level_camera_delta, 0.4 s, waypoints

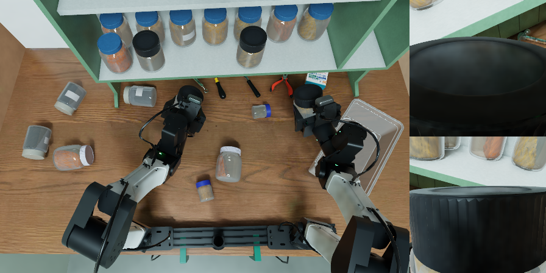R 304 703 364, -22 20 95, 95 -18 26, 83. L -70 740 385, 16 34 93, 92 29 -27, 84. Camera 916, -2 94 35, 100 2 0

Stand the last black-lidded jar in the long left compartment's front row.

R456475544537517523485 L496440519530474468485
